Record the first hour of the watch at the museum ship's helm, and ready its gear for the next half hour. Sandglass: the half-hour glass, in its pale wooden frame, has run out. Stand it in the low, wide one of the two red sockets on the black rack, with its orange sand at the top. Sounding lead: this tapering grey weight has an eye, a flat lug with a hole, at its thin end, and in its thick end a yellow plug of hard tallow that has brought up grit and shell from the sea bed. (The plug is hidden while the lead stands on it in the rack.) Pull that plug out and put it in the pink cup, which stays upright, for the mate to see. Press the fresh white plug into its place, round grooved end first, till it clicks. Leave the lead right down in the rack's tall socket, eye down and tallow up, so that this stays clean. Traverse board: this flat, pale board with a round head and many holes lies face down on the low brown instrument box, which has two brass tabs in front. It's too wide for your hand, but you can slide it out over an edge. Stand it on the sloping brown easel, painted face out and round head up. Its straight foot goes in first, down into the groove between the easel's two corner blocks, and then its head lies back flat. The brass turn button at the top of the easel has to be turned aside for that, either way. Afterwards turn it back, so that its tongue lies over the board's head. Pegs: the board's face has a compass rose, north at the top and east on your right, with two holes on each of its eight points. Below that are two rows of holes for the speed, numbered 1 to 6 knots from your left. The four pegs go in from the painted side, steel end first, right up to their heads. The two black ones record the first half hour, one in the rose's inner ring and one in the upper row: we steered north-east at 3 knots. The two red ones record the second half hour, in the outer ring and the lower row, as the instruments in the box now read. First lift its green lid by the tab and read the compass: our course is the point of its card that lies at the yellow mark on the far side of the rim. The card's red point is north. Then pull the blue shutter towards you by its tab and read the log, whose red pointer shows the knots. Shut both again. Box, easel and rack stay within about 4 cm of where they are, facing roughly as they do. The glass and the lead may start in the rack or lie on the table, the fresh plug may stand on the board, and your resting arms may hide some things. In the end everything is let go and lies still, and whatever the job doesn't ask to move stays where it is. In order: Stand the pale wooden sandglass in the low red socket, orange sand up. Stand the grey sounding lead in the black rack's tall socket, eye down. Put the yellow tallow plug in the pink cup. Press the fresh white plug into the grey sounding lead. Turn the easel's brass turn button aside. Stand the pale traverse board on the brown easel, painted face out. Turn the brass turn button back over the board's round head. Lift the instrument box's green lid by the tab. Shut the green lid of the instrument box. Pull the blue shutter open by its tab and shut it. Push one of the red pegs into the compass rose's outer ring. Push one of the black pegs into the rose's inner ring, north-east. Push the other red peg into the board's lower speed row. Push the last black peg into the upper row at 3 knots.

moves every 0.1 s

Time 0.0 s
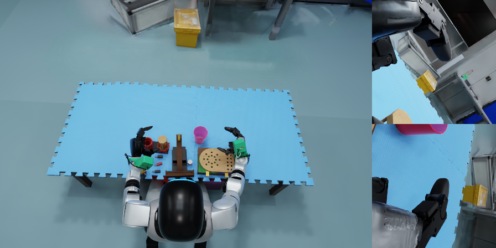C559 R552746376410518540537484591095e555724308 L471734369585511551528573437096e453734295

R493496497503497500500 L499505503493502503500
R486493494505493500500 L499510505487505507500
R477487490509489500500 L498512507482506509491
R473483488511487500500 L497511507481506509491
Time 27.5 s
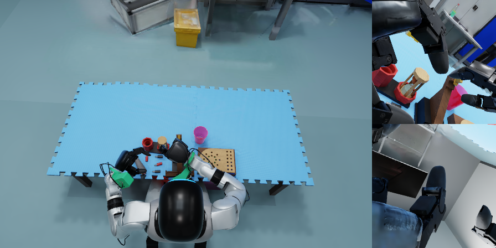C559 R490733354471563572410457502059e556724306 L465730338590543504475558422058e445734275

R519472491502499517500 L497511504504503515500
R518469489502499518500 L497513504504503515500
R520467488502498520500 L496514505505504517500
R518473491502499517500 L496511505505503514500
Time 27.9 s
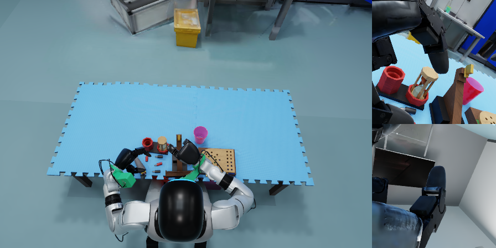C559 R496725351460556573418442500059e563724301 L464734339582557503463557426058e443733278

R509482495501499510500 L495512504505504515500
R503491498501500504500 L494514505505505518500
R502496500 L493516507506506521500
R502498500 L493518507506506522500
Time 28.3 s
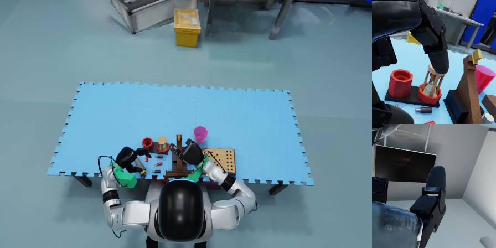C559 R498721349455552573423436498059e564724300 L462740340567574502445551433058e441731282

R503498501 L492519506507507521500
R503498501 L491519506507507522500
R502498500 L490519507506507521500
L488518508506507522500
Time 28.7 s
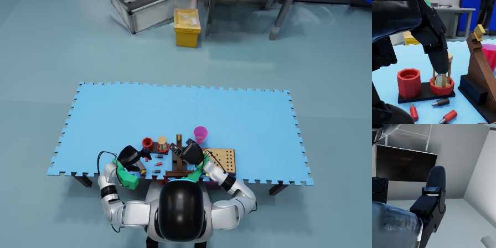C559 R498720349455551573424436498059e564724300 L460747342546589504428540443058e439730286

L487518508506507521500
L487519508506507521500
L487519508506508521500
L486518508506508522500
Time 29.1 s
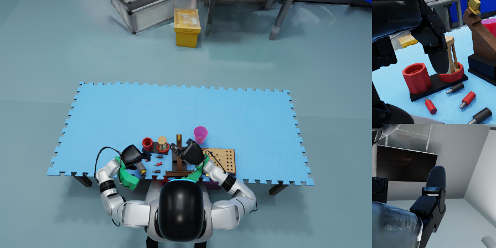C559 R498720349455551573424435498059e564724299 L457753345526596507416527452058e439728291

L486518508506508521500
L488517508505507519500
L491512507504506515500
L493510506503504510500
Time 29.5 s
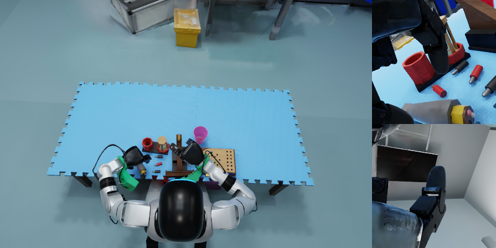C559 R498720349455551573424435498059e564724299 L453760346504599511408508462058e438726293

L495507507503503506500
L496506507503502504500
L497506506502501503500
L497506506502500503500
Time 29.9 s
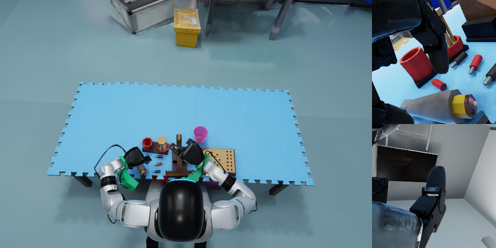C559 R498720349455551573424435498059e564724299 L452763347499599513406504465058e437725293

L496505506502500503500
L496504506502501503500e494493502
L497501505e494494502
L499498505
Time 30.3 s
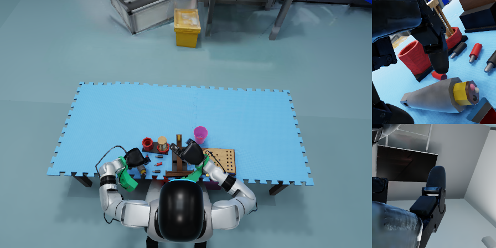C559 R498720349455551573424435498059e564724299 L450765347495599514406500467058e436724294

L503496505502499498500
L502495505
L501495505
L501495504
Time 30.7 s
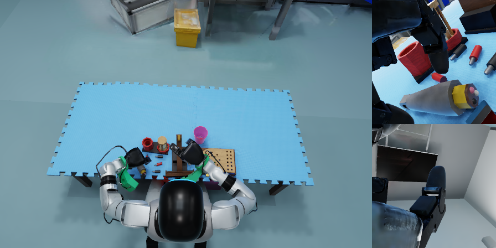C559 R498720349455551573424435498059e564724299 L451765347496599514406501466058e436724294

L500496504
L500497503
L500499502
hold
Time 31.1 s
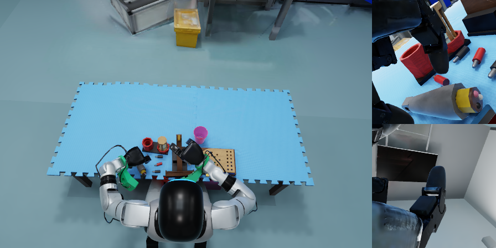C559 R498720349455551573424435498059e564724299 L451764348496599515406502466058e436724294

hold
hold
hold
L500506501
L500510501
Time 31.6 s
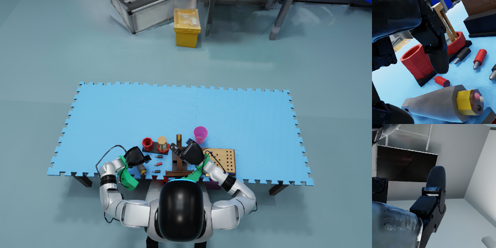C559 R498720349455551573424435498059e564724299 L451765349497599516406503465058e436724294

L499512500
L498512499
L498511500
L498511500e497495502
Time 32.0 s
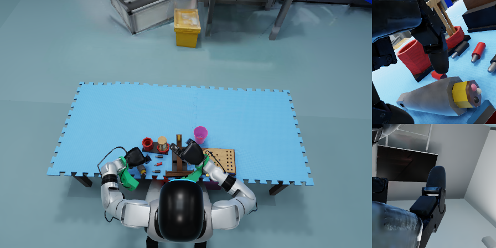C559 R498720349455551573424435498059e564724299 L451768349497599516406503465058e437724296

L499511499e496495502
L500508499
L501507499
L498505500
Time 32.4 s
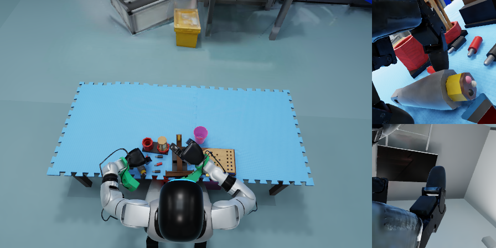C559 R498720349455551573424435498059e564724299 L451771349497599516406503465058e436723296

L498504499
L498503499
L498503498500500502460
L498503498499500502460
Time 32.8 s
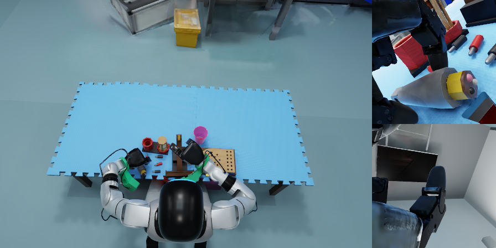C559 R498720349455551573424435498059e564724299 L451771350497599516406503465041e436723297

L499502498499500502460
L499502498499500501468
L499501499499500501471
L499501499499500500471
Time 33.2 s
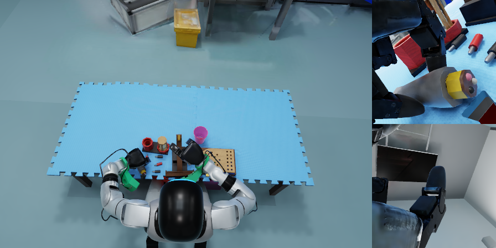C559 R498720349455551573424435498059e564724299 L451771350496599516406502465032e436723297

L499502498499500500471
L499501499
L499501499
hold
hold
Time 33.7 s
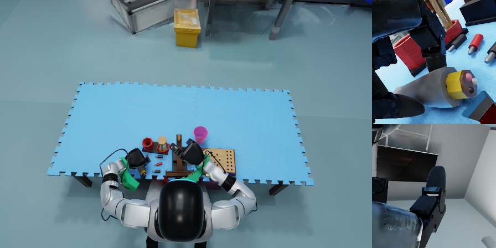C559 R498720349455551573424435498059e564724300 L451771350497599516406502465032e436723296

R498496502496497504483 L500489500
R496492504492495507483 L501477500500500499490
R494495508492495507487 L505463506503498493490
R491499509494496506494 L509453514508496487490
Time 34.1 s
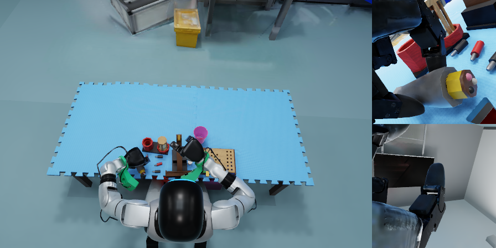C559 R497719351449553568428431500047e563723301 L451765349497599513407502464032e435722295

R491503510496497504500 L509454516509496486490
R494503506498498502500 L512455516508496485490
R497503502 L515456517507497484490
L518456519508497484490
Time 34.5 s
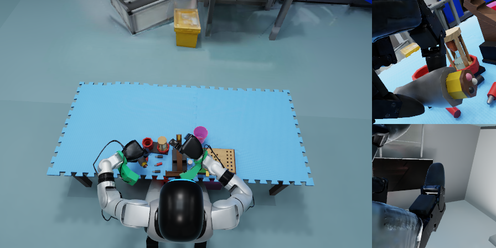C559 R496720353447553566430429501047e562723303 L454753353511598518410517460032e435722296

L524460519507498483490
L530463518506499482490
L532465518505500482490
L531465519505499482490
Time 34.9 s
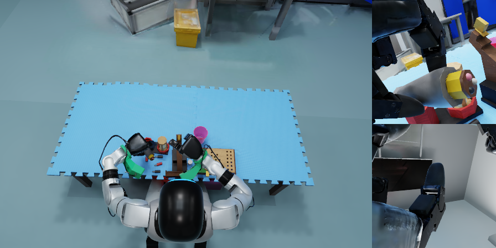C559 R495720353446553565430429500047e561723303 L464744358527594520415533459032e439723299

L531465519504499482490
L530466518504499482490
L531467516503499482490
L530470514503499483490
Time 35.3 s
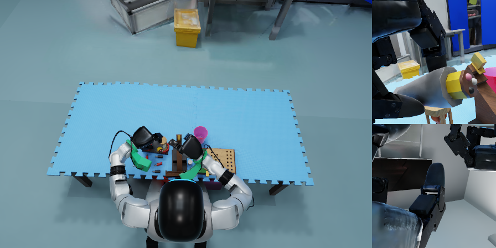C559 R495720353446553565430429500047e561723303 L473737363541589521422546458032e443724303

L528471513503500485490
L522474511503500488490
L520479506503501490490
L518483502503501492490
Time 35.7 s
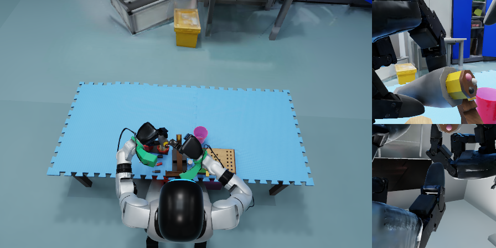C559 R495720353446553565430429500047e561723303 L481731366552583521429556456032e447725306

L517483500504502493490
L514485500504502494490
L512487500503501494490
L512488500503501494490
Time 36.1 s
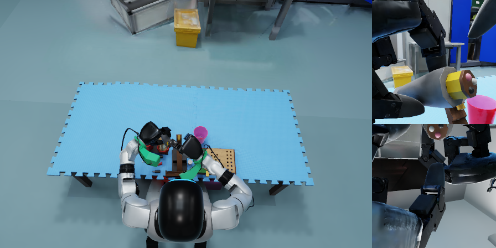C559 R495720353446553565430429500047e561723303 L484729366556580521431559457032e449726306

L512487500503501494490
L512487499503502495490
L510488499503502495490
L507490499503502496490
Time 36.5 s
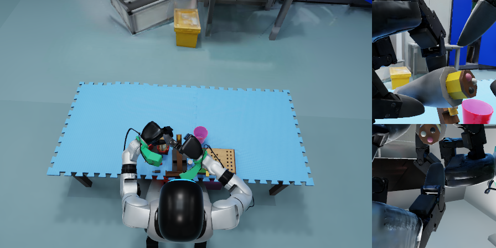C559 R495720353446553565430429500047e561723303 L487728366558579521433561458032e451727306

L505491500503501497490
L504491500503501497490
L504491500503501497490
L504491500503501497490
L503492500503501497490
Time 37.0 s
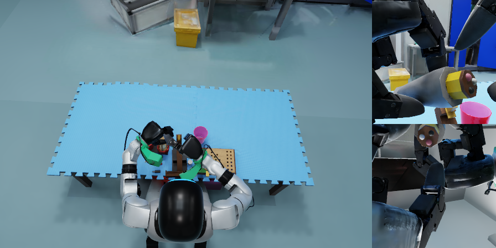C559 R495720353446553565430429500047e561723303 L487727365559578522434562458032e451727306

L502494500
L502497500
L501498500
hold
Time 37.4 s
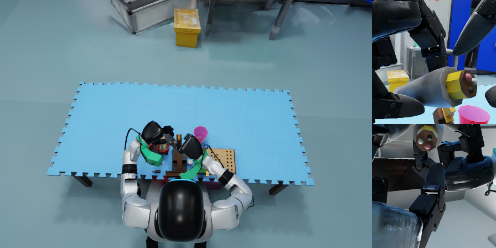C559 R495720353446553565430429500047e561723304 L488726365561576523435564460032e451727306

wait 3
R498502502
R497504504
R496505506500501499500
R496506506
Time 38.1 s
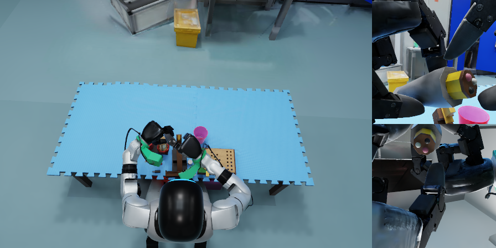C559 R494721354446553565430428500047e560724304 L488726365561576523434564460032e451727306

R497505505
R498505505
R498504504
R498502503
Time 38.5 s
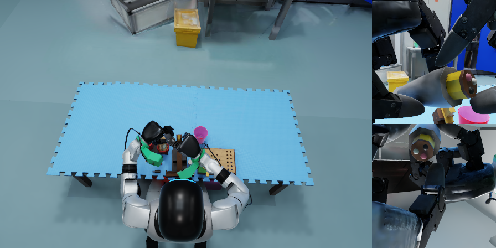C559 R493722355446554565430429501047e559724305 L488726365561576523434564460032e451727306

hold
R500500500500500499460
R500500500500500499460
R500500500500500499465
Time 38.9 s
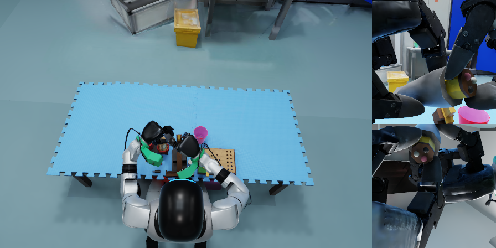C559 R493722356447554565430429501021e558724306 L488726365561576523434564460032e451727306

R500500500501500499482
R500500500501500500482
R500500500501500500482
hold
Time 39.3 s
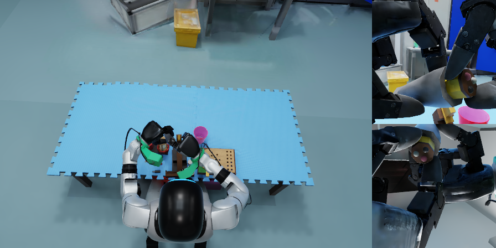C559 R493722356447554565429429501021e558724306 L488726365561576523434564460032e451727306

hold
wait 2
R502498496
R504497493
R505495491
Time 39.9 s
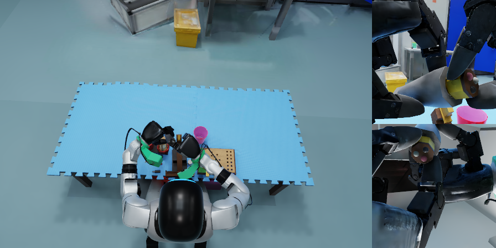C559 R493722354447554565429429501021e559724305 L488726365561576522434564461032e451727306

R504495492
R504497494
R505497495
R505496495
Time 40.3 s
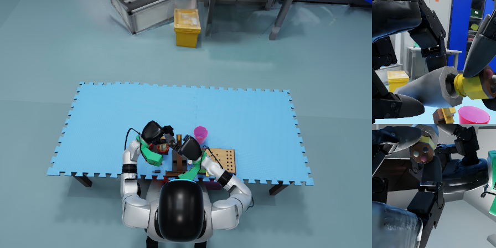C559 R494720352446553565430429500021e561724303 L488726365561576523435564460032e451727306

R505497495
R504498498
R503500500
R502500501
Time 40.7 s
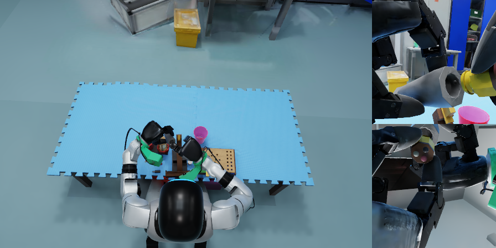C559 R495720350446553565430429499021e562724302 L488726365561576523435564460032e451727306

R502500501
R502500501
R502501501
hold
hold
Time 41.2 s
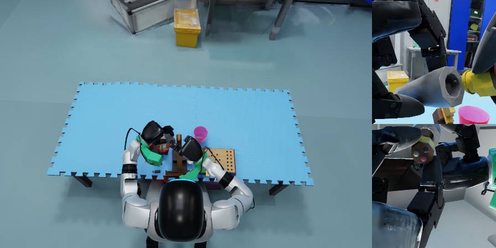C559 R495720351447553566429429500021e562724302 L488726365561576523434564460032e451727306

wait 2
R510497499496504501490
R520494498493507503490
R527495507489511507490
R526497516487513509490
